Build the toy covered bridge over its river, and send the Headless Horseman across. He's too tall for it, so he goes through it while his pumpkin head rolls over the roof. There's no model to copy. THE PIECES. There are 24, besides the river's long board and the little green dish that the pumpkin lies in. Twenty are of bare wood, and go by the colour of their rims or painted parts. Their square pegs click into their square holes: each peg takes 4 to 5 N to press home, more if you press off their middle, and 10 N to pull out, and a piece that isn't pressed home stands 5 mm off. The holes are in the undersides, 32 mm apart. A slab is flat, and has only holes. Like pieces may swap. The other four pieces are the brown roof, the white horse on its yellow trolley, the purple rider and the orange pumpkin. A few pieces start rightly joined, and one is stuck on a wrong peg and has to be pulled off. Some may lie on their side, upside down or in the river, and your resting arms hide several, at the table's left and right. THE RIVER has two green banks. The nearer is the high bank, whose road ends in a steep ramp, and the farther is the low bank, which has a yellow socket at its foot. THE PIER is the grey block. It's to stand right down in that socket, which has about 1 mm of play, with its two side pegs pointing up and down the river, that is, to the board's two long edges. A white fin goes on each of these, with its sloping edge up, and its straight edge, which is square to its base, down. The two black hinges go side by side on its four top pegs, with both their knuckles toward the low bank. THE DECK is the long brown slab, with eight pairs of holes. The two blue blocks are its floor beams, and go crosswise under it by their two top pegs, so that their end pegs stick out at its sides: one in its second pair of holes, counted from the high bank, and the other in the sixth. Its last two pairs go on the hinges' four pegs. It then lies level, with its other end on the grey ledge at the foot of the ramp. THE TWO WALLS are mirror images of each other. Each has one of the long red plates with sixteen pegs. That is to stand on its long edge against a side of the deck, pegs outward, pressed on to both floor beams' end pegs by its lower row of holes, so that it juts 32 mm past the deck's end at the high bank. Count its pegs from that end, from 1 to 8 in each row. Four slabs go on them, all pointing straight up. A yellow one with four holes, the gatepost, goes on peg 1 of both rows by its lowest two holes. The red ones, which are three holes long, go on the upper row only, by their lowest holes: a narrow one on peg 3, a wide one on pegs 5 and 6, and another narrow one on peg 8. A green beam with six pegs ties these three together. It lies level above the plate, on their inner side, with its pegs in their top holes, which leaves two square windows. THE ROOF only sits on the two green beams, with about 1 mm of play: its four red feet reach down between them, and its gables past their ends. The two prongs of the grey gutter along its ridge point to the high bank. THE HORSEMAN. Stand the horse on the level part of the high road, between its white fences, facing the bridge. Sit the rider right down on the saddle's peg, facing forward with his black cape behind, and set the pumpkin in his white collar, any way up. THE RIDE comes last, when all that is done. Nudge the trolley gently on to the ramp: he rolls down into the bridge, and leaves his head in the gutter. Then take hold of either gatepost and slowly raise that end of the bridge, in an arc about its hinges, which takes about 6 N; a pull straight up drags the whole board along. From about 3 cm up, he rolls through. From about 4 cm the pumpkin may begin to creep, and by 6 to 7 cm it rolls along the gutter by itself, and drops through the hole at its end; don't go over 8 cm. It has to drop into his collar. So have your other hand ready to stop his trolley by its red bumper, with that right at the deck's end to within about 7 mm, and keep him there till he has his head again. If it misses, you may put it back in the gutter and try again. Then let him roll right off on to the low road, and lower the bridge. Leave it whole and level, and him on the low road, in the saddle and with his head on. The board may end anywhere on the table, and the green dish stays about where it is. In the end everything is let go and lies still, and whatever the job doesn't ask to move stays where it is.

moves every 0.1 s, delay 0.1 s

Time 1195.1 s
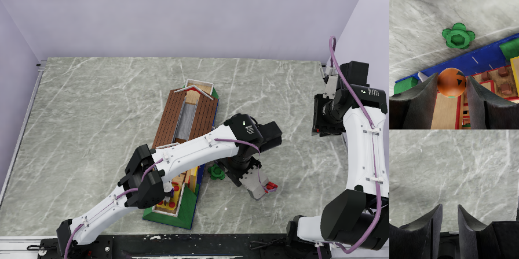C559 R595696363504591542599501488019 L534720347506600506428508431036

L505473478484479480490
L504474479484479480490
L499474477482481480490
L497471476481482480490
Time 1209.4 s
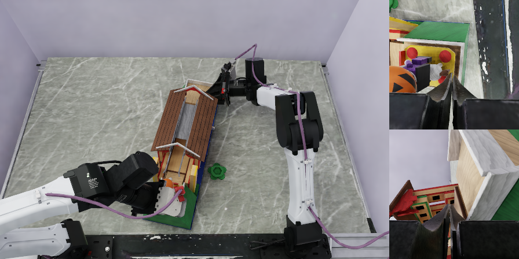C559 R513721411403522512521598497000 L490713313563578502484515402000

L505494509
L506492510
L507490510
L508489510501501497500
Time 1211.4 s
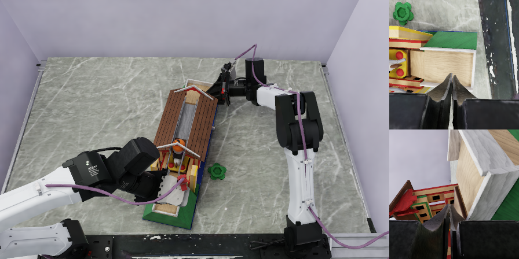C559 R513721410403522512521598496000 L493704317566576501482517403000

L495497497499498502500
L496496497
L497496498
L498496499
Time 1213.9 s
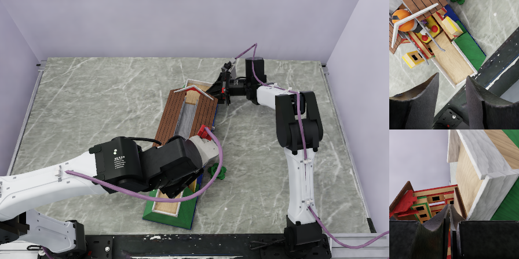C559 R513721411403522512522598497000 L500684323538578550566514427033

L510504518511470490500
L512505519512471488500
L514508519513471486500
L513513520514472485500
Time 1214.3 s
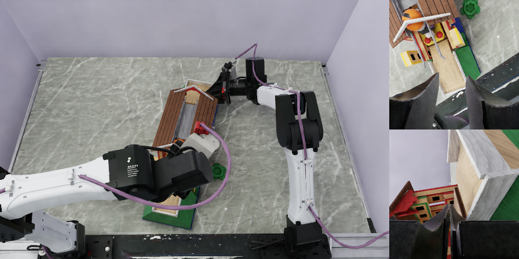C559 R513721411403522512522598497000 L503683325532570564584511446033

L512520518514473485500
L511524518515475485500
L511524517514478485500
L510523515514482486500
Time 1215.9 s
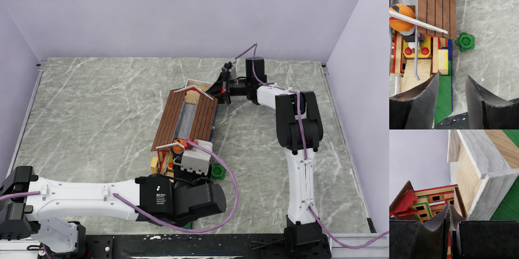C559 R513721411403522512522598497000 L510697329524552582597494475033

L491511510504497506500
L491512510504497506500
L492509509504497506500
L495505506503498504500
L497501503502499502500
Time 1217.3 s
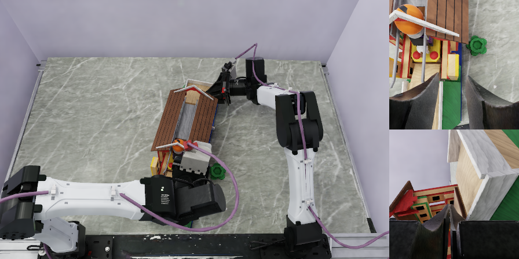C559 R513721411403522512522598497000 L506703333518550585598503478033

L506512507
L508510506499502497500
L508510504499502498500
L507510503498502499500
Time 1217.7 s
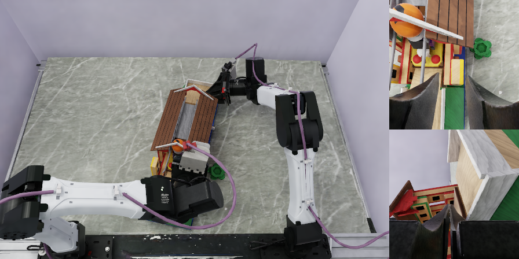C559 R513721411403522512522598497000 L507706336518548586598501479033

L506512502498502500500
L505513502498502500500
L504514501497502500500
L503511499497503501500
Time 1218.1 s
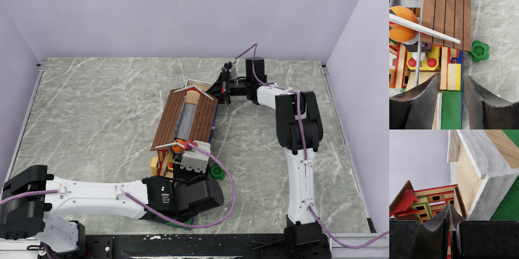C559 R513721411403522512521598497000 L508708337519547586598500478033

L503508497497503502500
L502507496497503502500
L502507496497502502500
L502507496497502502500
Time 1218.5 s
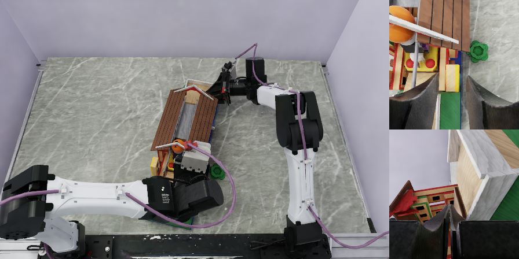C559 R513721411403522512521598497000 L508708337519547586598500478033

L502507496497502502500
L501507496497502502500
L501507496497502502500
L501506497497502501500
L501504497498502501500
L501502498
L500502499
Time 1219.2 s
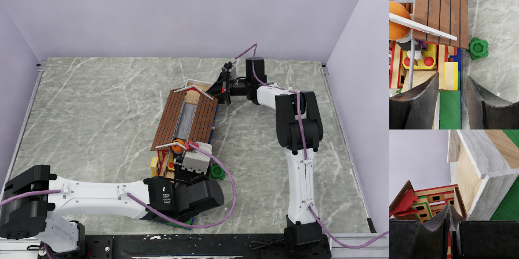C559 R513721411403522512521598497000 L508709336520549585597501476033

hold
hold
hold
L500499500500500500466
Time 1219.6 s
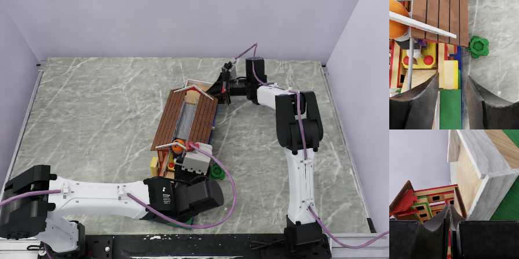C559 R513721411403522512521598497000 L508710336520550584597501476033

L501499500500500499466
L501499500500500499479
L501499500500500499484
L501499500500500499484
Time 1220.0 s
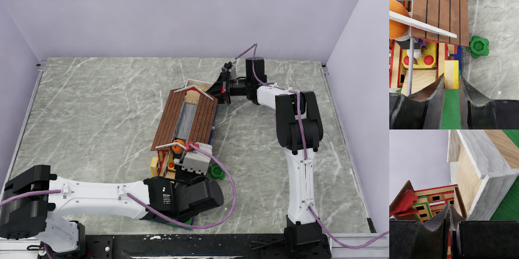C559 R513721411403522512521598497000 L508710336520550584597501476016

L501499500500500499484
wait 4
L500496502499499500490
L500493504498499500490
L500490505496499500490
L500487506495499501490
L501485506495499501490
L501482507496499501490
L501479509
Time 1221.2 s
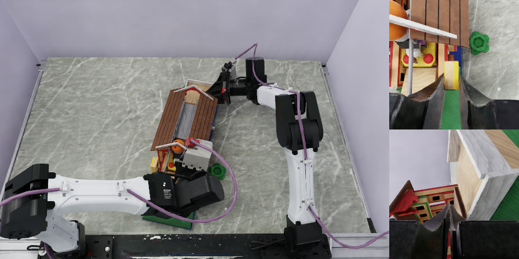C559 R513721411403522512521598497000 L508710336520556580597501475016

L501476510498499500490
L501474510
L502472511500498500490
L502471511500499500490
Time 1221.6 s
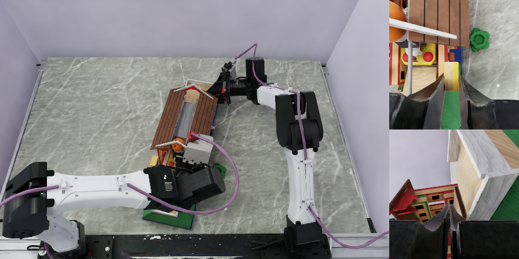C559 R513721411403522512521598497000 L508709337519561577597500476016

L503471512500499500490
L502470512500499500490
L502471512500499500490
L502474511
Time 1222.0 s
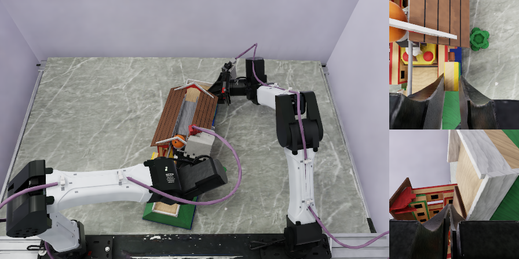C559 R513721411403522512521598497000 L508706338518565574597500476016

L502477510503499499490
L502479509504500499490
L502480509505500499490
L502480509505500499490
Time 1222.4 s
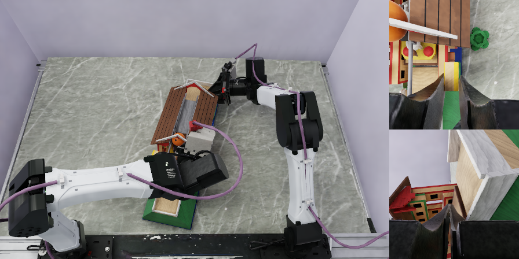C559 R513721411403522512521598497000 L508705338517566573597500477016

L502480509505500499490
L502481508505500499490
L502482507505500499490
L502485507506499499490
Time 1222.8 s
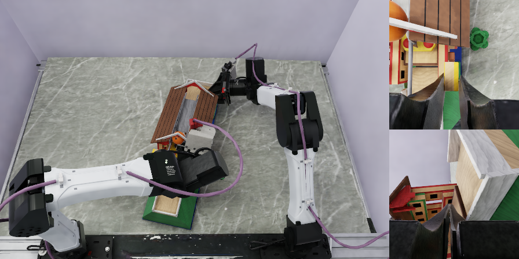C559 R513721411403522512521598497000 L508703339518567572597500476016

L502487506506499499490
L502490505505499499490
L501492505505498499490
L500492506504498498490
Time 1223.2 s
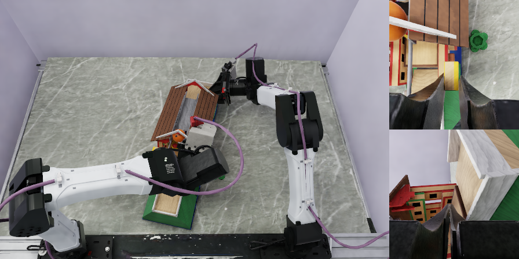C559 R513721411403522512521598497000 L509702340518566573597501475016

L500494505504498498490
L500495504503498499490
L500495504503498499490
L500496504503498499490
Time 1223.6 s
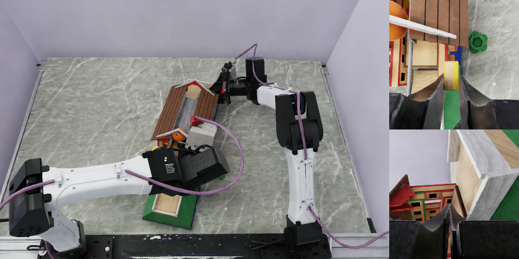C559 R513721411403522512521598497000 L509701340518565574597501476016

L499497503502498499490
L499499503
hold
hold
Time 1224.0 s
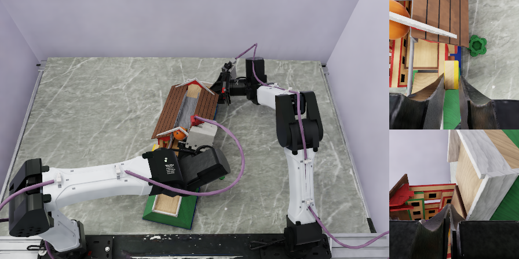C559 R513721411403522512521598497000 L509700341518563576597501476016

hold
hold
hold
hold
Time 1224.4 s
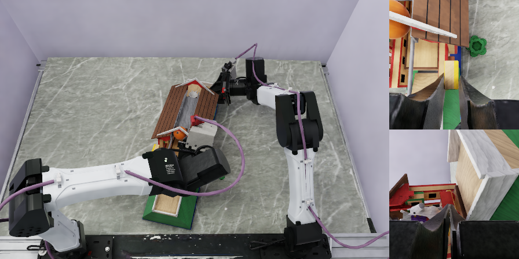C559 R513721411403522512522598497000 L509700341518563576597501476016

hold
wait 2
L500499500
L500497501498500500490
L500495502497500500490
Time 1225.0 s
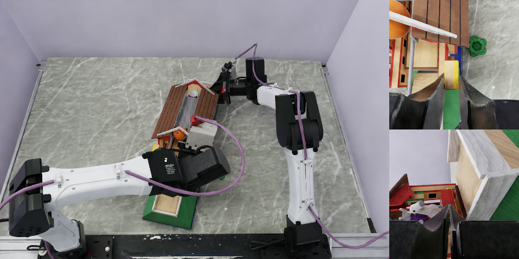C559 R513721411403522512522598497000 L509700341518563576597501476016

L501494503496500500490
L501495503495500501490
L501498502494501502490
L502501500493502503490
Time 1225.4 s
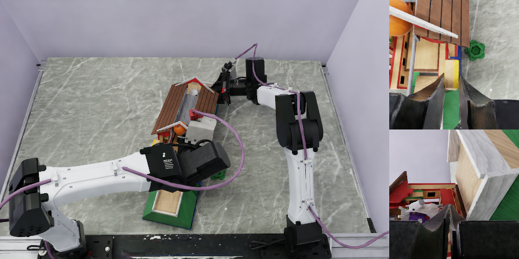C559 R513722411403522512522598497000 L509695343517562577598499478016

L502505498491502503490
L502509496491503503490
L501512494491503503490
L501514493492503503490
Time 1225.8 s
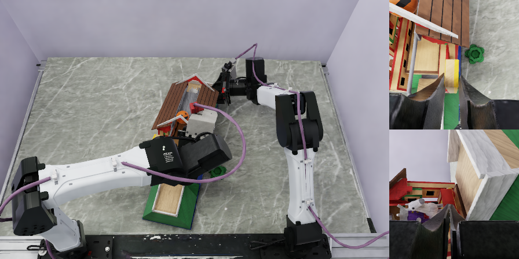C559 R513722411403522512522598497000 L509692344517562577598500479016

L501514492492503503490
L501515493492503503490
L501515493492503503490
L501515492492503502490
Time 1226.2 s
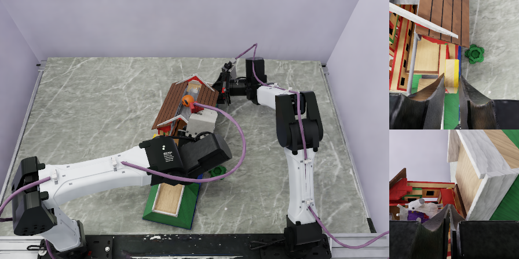C559 R513722411403522512522598497000 L509692345517562576598500479016

L501515492492503502490
L501515492493503502490
L501514492493503502490
L501513493494502502490
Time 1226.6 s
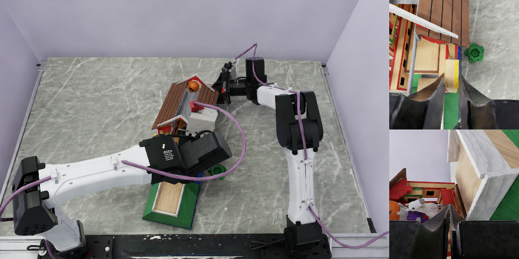C559 R513722411403522512522598497000 L509693344517564575598500478016

L501512493495502502490
L501509495496501501490
L500505497
L500503498
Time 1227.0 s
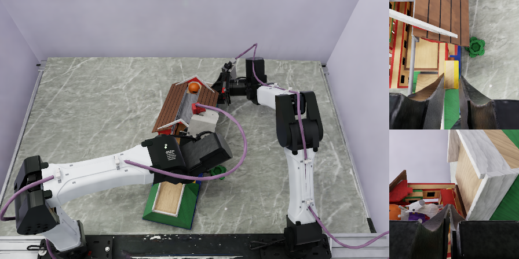C559 R513722411403522512522598497000 L509696343517568572597500477016

hold
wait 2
R500500505
R501500509
R502500513
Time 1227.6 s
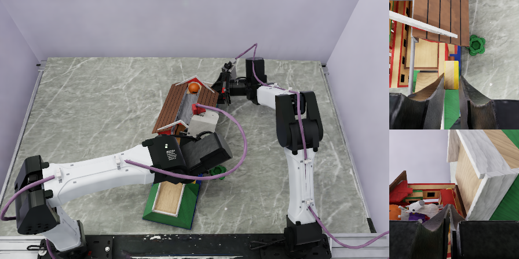C559 R513722411403522512522598496000 L509696343517568571597500477016

R503497517
R505496519
R506496519
R506496518
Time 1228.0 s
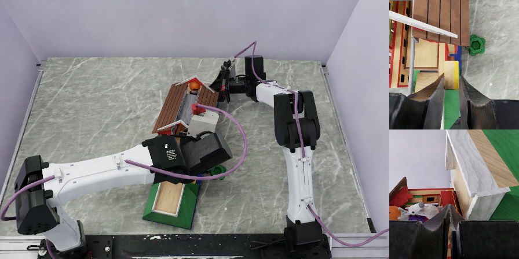C559 R514723416403522511521598496000 L509696343517568571597500477016

R506496517
R511492513
R517490508
R516490505
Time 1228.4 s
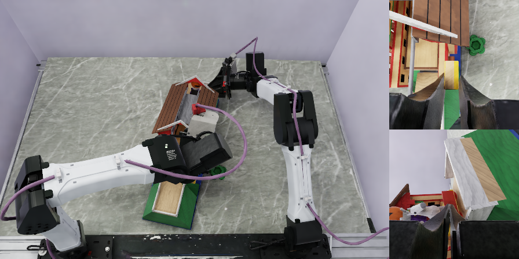C559 R516723419403522512522597495000 L509696343517568571597500477016

R517488503
R515485503
R513483503503499501500
R510483503504499501500
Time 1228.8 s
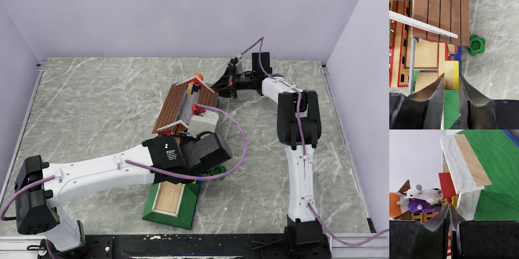C559 R520723419403523512522597493000 L509696343517568571597500477016

R510482503504499501500
R510482503504499501500
R510480503504499501500
R511480504504499501500
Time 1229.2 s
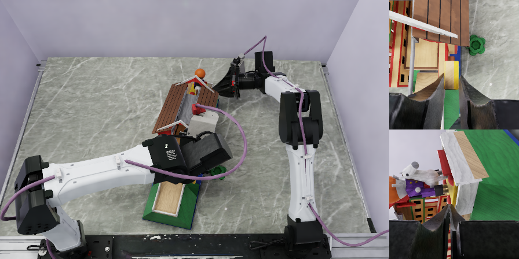C559 R523722419403523511522597493000 L509696343517568571597500477016

R511480503504499501500
R509482503504499501500
R506484502504500501500
R504485502504500501500
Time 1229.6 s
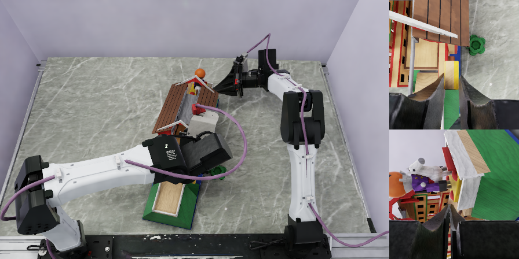C559 R525721419403523511522597493000 L509696343517568571597500477016

R502485503504500501500
R502485503504500501500
R502485503504500501500
R502485502504500501500
R502486503504500501500
R502486503504500501500
